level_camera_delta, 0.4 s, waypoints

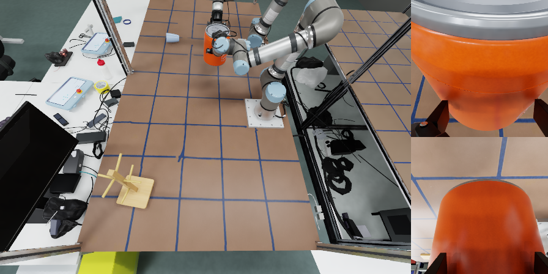R 116 773 1247, -1 67 -74, 100 0 -1, 89. L 115 776 1089, 0 67 74, 100 -1 0, 89. Camera 1010, 4 88 48, 100 -5 0

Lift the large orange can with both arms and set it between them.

R500500464499500499499 L499499466501500500500
